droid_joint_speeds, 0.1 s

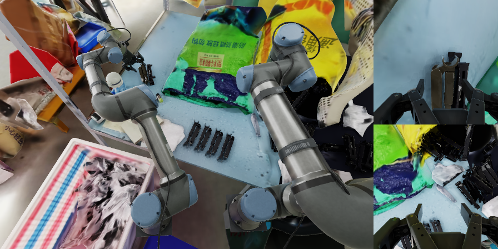R joints -81 -77 -104 -78 80 52, 465 -319 330, 21 -16 -97, -70 -72 -4, 71. L joints -66 -157 -28 -87 63 10, 899 332 57, 15 -44 -88, 20 -86 47, 69. Camera -120 48 1013, 51 -1 -86, -4 -100 -2

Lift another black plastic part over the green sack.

[0.00, 0.00, 0.00, 0.00, 0.00, 0.00, 0.20, 0.00, 0.01, -0.06, 0.05, 0.00, 0.00, 0.21]
